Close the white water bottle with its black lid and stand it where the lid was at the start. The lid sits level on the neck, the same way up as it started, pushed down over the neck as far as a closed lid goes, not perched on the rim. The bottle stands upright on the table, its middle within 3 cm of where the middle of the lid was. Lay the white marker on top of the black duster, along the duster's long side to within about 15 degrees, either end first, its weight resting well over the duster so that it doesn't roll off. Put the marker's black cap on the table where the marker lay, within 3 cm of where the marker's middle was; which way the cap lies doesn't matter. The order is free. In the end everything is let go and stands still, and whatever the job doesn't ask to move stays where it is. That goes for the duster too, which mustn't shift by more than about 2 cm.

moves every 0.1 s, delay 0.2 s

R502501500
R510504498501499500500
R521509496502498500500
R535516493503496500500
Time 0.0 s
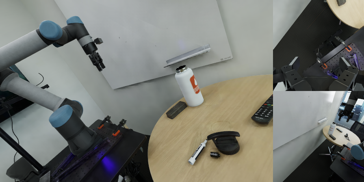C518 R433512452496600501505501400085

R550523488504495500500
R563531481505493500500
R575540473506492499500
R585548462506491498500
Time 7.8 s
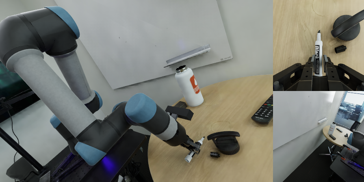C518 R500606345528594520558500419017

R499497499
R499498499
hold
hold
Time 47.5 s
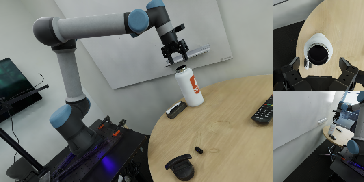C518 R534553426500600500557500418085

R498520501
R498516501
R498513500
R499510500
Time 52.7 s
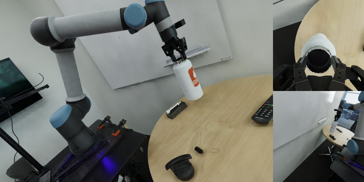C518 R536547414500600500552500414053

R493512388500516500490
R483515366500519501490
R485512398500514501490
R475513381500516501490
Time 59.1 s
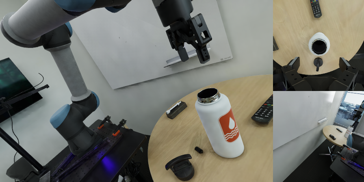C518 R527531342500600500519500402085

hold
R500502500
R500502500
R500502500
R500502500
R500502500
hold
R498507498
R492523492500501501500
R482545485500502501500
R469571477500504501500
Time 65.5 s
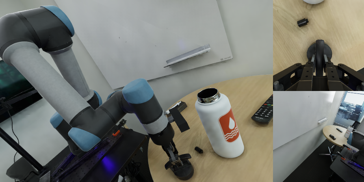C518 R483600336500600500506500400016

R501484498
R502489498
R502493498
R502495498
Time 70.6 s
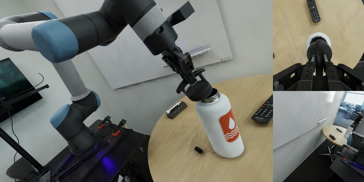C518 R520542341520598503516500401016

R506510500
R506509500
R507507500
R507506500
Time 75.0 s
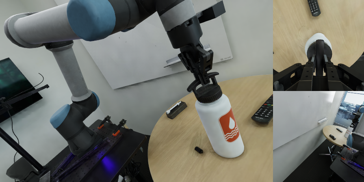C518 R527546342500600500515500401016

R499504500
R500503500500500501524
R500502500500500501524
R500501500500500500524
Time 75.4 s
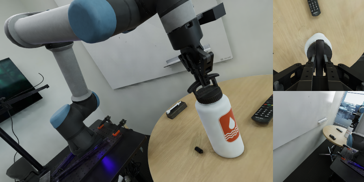C518 R527547342500600500515500401016

R500501501500500500524
R500500501500500500522
R500499501500500500507
R500493501
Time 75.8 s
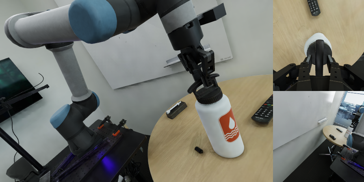C518 R527547341500600500515500401040

R500487501
R500481501
R500476501
R501473500
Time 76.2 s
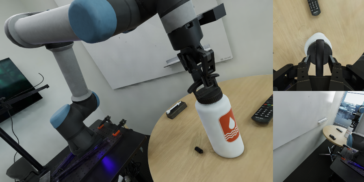C518 R527547342500600500515500401040

R501471500
R501470500
R501470500
R501469500
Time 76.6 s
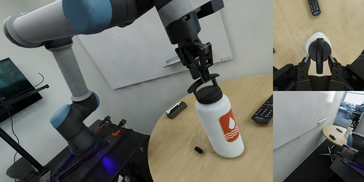C518 R526542342499600500515501401040

R501470500
R501476500
R501481501
R500487501
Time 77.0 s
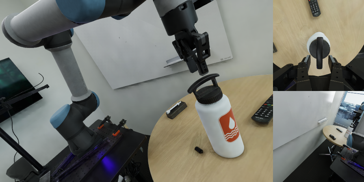C518 R527536342499600500515501401040

R500490501
R500492501
R501493500
R501494500
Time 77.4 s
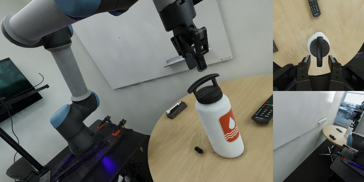C518 R526534342499600500515501401040

R501495500
R501497500
hold
hold
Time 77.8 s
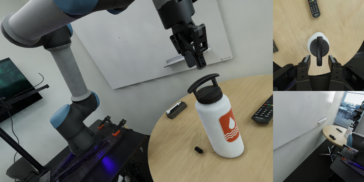C518 R527533342500600500515500401040

hold
hold
hold
hold
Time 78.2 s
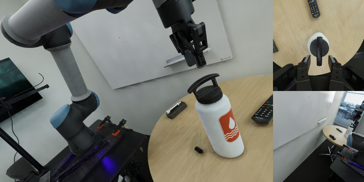C518 R527532342500600500515500401040

hold
hold
hold
hold
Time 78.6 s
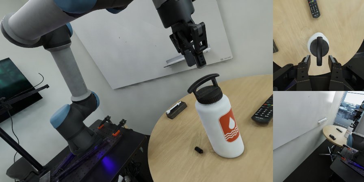C518 R527532342500600500515500401040

hold
hold
hold
hold
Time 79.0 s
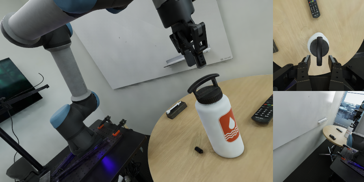C518 R527532342500600500515500401040

hold
hold
hold
hold
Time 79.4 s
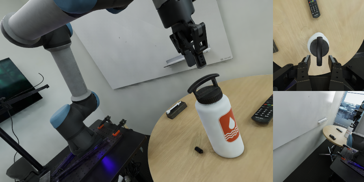C518 R527532342500600500515500401040

done
